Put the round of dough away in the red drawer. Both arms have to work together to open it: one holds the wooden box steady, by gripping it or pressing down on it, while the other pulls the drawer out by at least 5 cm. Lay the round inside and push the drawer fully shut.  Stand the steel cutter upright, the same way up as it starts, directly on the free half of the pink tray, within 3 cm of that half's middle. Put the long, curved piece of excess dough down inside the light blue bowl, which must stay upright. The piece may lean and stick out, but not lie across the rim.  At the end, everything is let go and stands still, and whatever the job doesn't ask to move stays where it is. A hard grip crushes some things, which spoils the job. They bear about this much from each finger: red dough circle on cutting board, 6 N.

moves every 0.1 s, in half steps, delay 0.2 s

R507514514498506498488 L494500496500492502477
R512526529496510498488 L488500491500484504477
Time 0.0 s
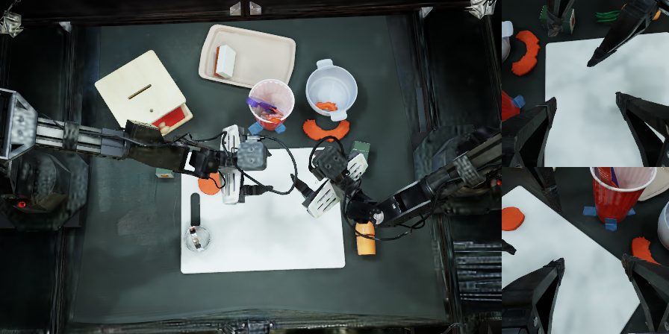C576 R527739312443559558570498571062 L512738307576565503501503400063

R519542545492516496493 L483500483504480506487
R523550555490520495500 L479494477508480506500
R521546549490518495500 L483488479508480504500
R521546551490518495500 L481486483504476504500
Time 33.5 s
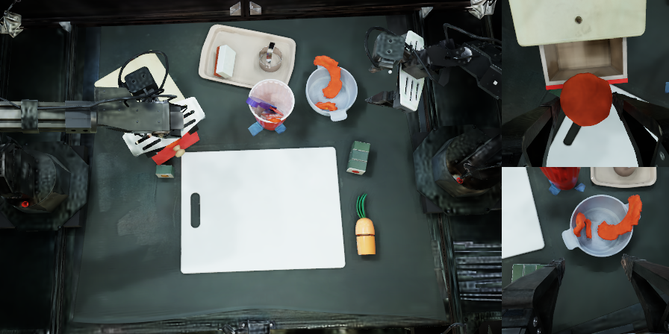C576 R561726350443582511517499599061 L457732324486597520585502552055

L497498516494496492500
L499500516494498492500
L499502518495498490500
L499502518495498490500
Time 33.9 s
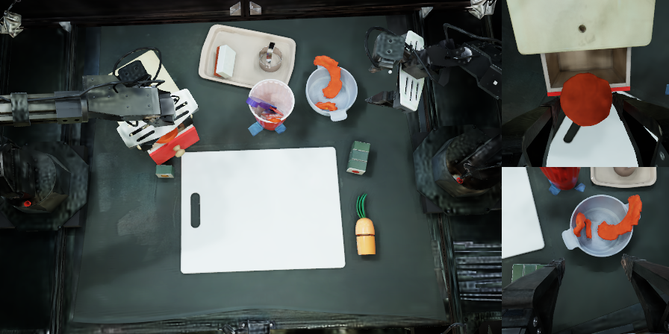C576 R561726350443582511517499599061 L455733327490599514584502554055

L497502516496498492500
L501498512498498494500
L504494508
L506492506
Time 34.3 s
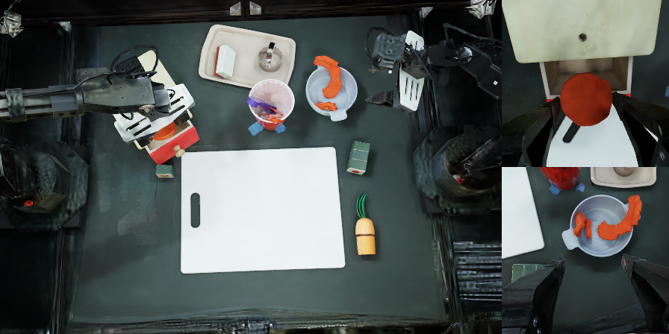C576 R561726350443582511517499599061 L454735328493599510584501554055

L506492506
L506492506
L504494506
L504494504
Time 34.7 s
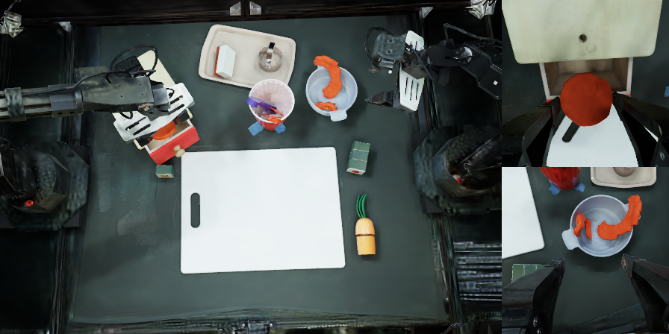C576 R561726350443582511517499599061 L454735329493599509584501555055

L504496502
hold
L502498502
L504498502
hold
L500516504
L500536504502500502500
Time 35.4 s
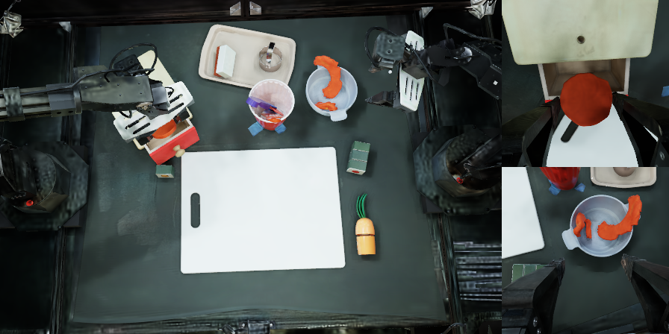C576 R561726350443582511517499599061 L454734329494599510584499555055

L493544510506500504500
L485544511506500508500
L481538513506498508500
L477534515508498508500
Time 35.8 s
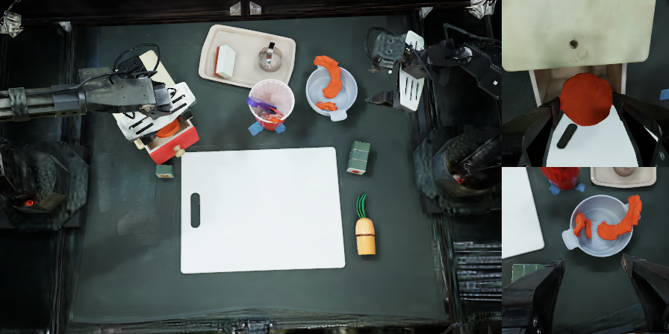C576 R561726350443582511517499599061 L455738331495599512584498554055

L479536515508498508500
L481538511506500508500
L484544505504500508500
L488546501504498506500
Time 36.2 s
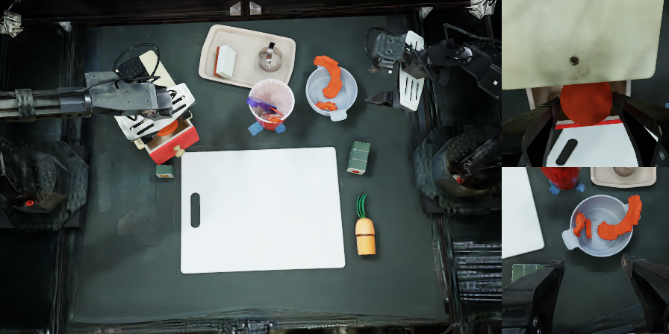C576 R561726350443582511517499599061 L453743334492598517584497554055

L488546497504498506500
L490546495504500506500
L490534493502500506500
L492520492
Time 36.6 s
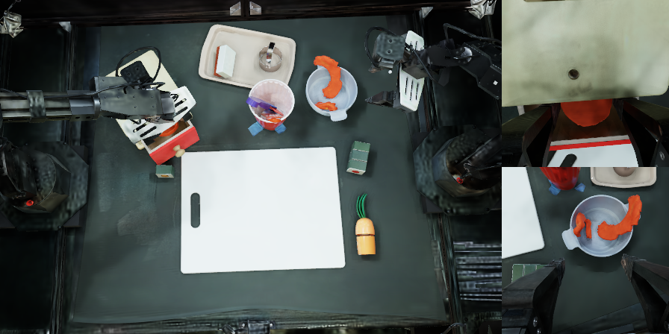C576 R561726350443582511517499599061 L453749335490598520583497555055

L492512492500502504505
L492510494500502504506
L492510492
L492510492
